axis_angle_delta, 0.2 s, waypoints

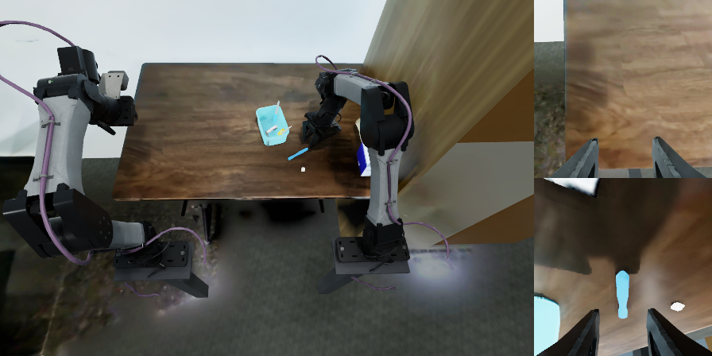R 366 -164 46, -22 35 -91, -86 -51 1, 30. L 309 347 260, 49 -3 -87, -2 -100 2, 34. Camera -197 1 867, 46 -2 -89, -3 -100 1

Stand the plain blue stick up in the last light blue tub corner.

right position: 0.0 0.0 -0.4; rotation: 0.75 0.59 -0.32 0.3; gripper: 3.0
left position: 0.0 0.0 0.0; gripper: 3.4
